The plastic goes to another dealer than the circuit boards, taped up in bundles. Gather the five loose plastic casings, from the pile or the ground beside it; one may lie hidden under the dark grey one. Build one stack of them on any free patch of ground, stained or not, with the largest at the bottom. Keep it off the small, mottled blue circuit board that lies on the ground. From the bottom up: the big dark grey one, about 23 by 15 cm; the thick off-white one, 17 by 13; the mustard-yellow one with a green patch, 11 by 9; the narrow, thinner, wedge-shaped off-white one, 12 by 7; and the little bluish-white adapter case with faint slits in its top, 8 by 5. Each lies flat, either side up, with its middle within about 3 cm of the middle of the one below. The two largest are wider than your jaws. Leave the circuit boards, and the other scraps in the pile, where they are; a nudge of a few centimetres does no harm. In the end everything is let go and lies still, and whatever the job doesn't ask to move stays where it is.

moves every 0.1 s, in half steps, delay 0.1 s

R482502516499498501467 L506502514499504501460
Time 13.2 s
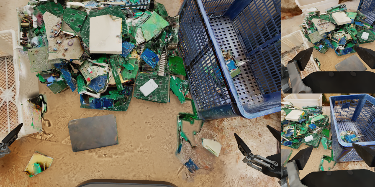C578 R587606249484559579598498521102e580557101 L418606257522559577595504470102e414561110

R463506534497494503467 L512504528499506501460
R428506564496488504476 L523508555494516503460
R409510582494484506494e603550592 L530514573492522503460e377514598
R395506593493480507500e645526623 L536512590492530506460e356500628
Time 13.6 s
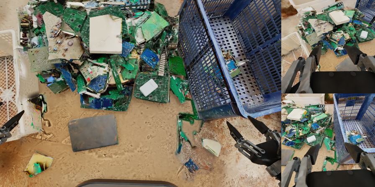C578 R578608257479561576597501525070e589563110 L422607264528562574592504462055e403564119

R396514589490478507500 L538520588489532509460
R396516589489474506500 L536516592490536510467
R401518588487474505500e636464703 L538516594490538510481e382438677
R406518590486474503500e598464708 L532518594490538513495e393404691
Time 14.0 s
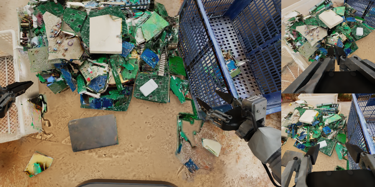C578 R556610275464565567591511539069e617564141 L431609282541568561580505440002e378561149

R406518593486474503500 L528524593489540517500
R409518596487474502500 L528526593489542517500
R406518599487474502500 L530524597492542517500e520522665
R405524603486474503500e484462700 L534524607493544519500e546544667
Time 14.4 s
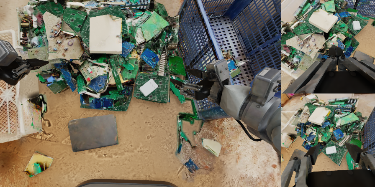C578 R534614294449569551581520555069e627558184 L439614301549577540556508417000e368551188

R402528606484474502500e461460695 L537524612495544517500e564540671
R412536604487476499500 L535528608496540516500
R418540601487478499500 L530534600498536514500
R422550594487482499500e409480640 L528544593498532514500
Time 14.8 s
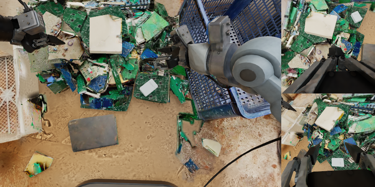C578 R512621312438572532568529567069e616554218 L447621320549584522525511404000e381558218

R425554597489482497500 L526550588498530514500
R427562591489484497500 L523550577500524511500
R432564590489488497500 L516550570500518508500
R455554571493494496500e392482574 L507542548497510506500
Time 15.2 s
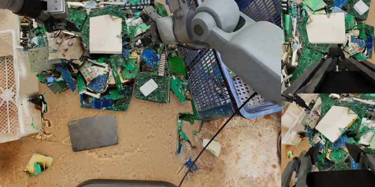C578 R496630326434573519559535573069e597552239 L453629335546587514506513401000e396558236

R477540556e421480549 L504528534
R501522531 L495514517
R503510511 L496506504e502490507
R503502503 Le494490503
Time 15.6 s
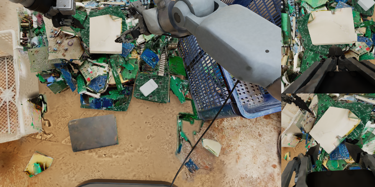C578 R490636335435575516559535573069e583550249 L455634340545588512503512401000e404557244

L494502500
hold
hold
hold
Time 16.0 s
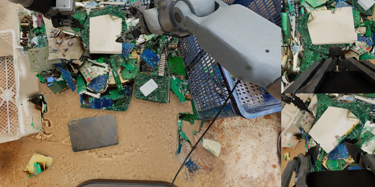C578 R490636335435575516559535572069e582550249 L454634340545588512503512401000e404556244

hold
R494518500 L497520497
R489538500 L493538493
R489548495 L495548490
R493546496 L500546494
R494536500e473504508 L506534500
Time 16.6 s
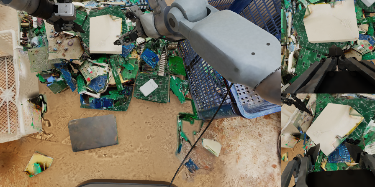C578 R488642335435574517559535573069e578552249 L454640340545588512503512401000e405557243

R493530499e476500508 L504530498
R496520499 L506520500
R493510502 L507516498
R492506500 L510508498
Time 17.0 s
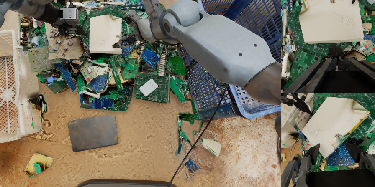C578 R486647335435575516559535573069e575553250 L455645340545588512503512401000e407559244

R491504497 L510506498
R491504497 L510504498
R490502496e490490507 L513502498
R487502496e489488509 L513502498
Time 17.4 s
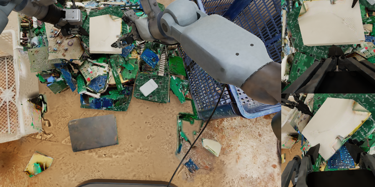C578 R485647335436575517560535572070e573553251 L456646340545588512504512401000e408559244

R487500496 L516502498e502492504
R483498495 L518502498e503492506
R480496495 L521502498
R480494495 L521500498
